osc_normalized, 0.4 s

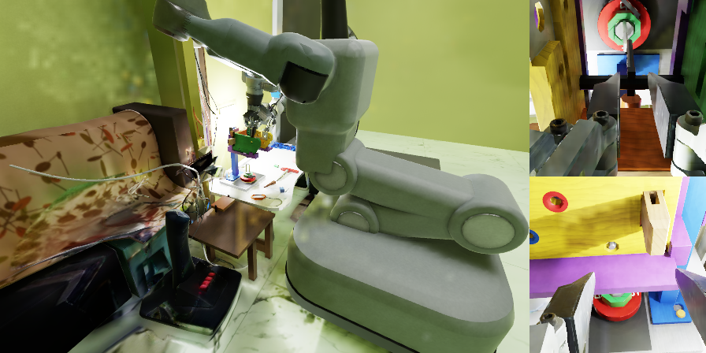R 360 -163 199, 8 86 -50, 100 -7 3, 51. L 329 -62 218, 13 0 -99, 6 100 1, 18. Camera -223 800 567, 44 -77 -46, -87 -49 -1

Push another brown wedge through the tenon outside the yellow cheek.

[0.001, 0.000, 0.002, 0.000, 0.000, 0.000, 0.01, -0.005, 0.000, 0.058, 0.000, 0.000, 0.000, 0.65]
